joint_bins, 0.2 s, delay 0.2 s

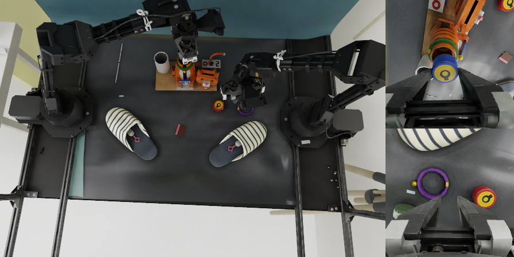R joints -21 0 36 13 63 -132, 58 -196 67, -25 -7 -97, -24 97 0, 25. L joints 22 26 -27 0 92 4, 178 16 188, -1 1 -100, -95 -30 0, 41. Camera -269 -23 943, 23 0 -97, 4 -100 1

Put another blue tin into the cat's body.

129 132 136 130 116 125 98 128 128 137 128 120 130 112
